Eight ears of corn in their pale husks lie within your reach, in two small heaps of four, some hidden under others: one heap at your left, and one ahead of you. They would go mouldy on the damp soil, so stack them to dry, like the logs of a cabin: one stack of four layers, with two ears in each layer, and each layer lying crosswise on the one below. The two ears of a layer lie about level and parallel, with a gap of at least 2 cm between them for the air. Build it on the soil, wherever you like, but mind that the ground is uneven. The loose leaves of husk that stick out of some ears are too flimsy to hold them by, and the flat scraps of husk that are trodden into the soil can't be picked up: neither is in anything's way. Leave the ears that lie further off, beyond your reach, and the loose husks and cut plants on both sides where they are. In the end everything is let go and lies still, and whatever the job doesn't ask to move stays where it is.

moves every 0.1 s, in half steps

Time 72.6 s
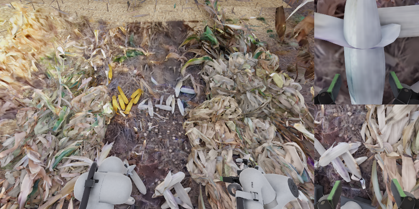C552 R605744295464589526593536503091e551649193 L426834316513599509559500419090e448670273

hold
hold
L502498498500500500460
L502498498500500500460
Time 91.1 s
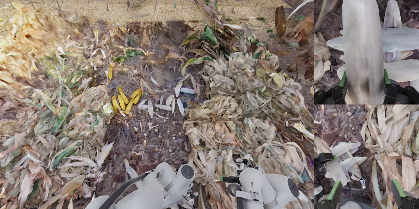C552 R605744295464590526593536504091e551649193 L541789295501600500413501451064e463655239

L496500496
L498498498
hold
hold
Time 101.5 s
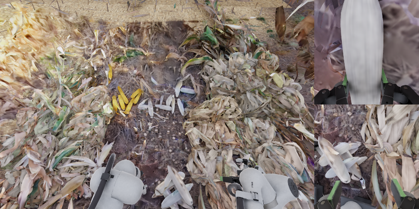C552 R605744295464590526593536503091e551649193 L457843313494600507421500439056e458676276

L504414498
L508378492
L513350487498504500490
L531322476496506498490
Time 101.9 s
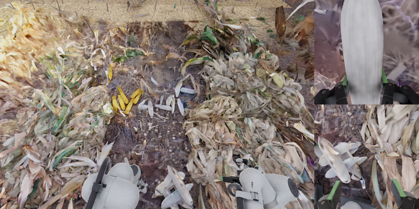C552 R605744295464590526593536503091e551649193 L459830314494600507421500438056e455666266

L546304465496508498490
L571306450496510498490
L595314439496512496490
L618344425498510496490
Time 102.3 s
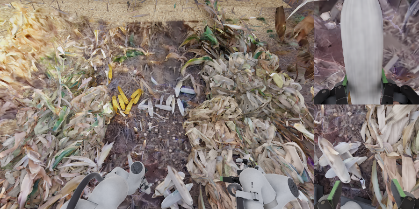C552 R605744295464590526593536503091e551649193 L470806310495600506418500442056e447652242

L634370420498510498490
L646398418498508498490
L650418421496508500490
L652432425496508500490
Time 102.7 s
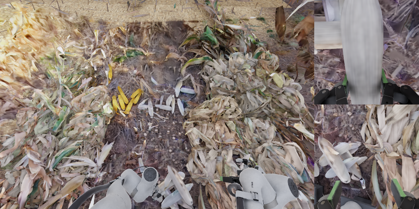C552 R605744295464590526593536503091e551649193 L493793297498600506416501447056e443648227

L653440435496506500490
L641454448496506500490
L630468457
L591496475
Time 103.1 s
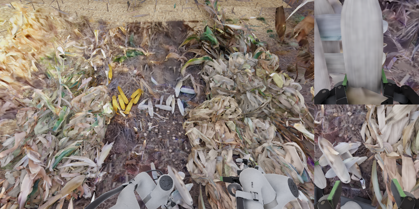C552 R605744295464590526593536503091e551649193 L513788287499600506414502450056e446648224

L559522489
L532524502496500504490
L519516511
L519502515
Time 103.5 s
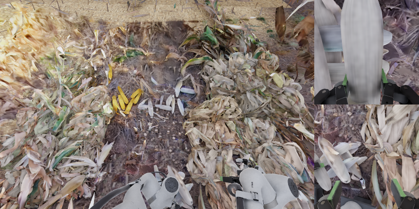C552 R605744295464590526593536503091e551649193 L517792284497600503414499449056e450649227

L519494517
L517488517
L517488517
L513490513
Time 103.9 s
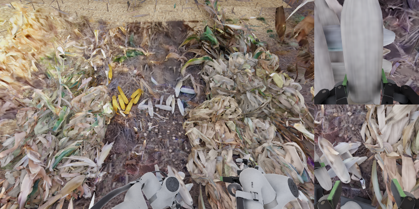C552 R605744295464590526593536503091e551649193 L519791285498600504414500450056e451649228

L507496510
L498500506
L494502504
L494502502
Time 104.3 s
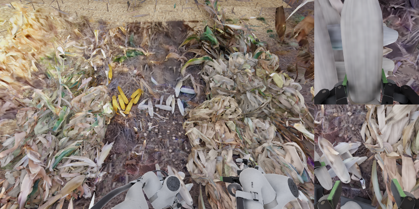C552 R605744295464590526593536503091e551649193 L520791286498600504414501450056e451649228

L496500500
hold
hold
hold
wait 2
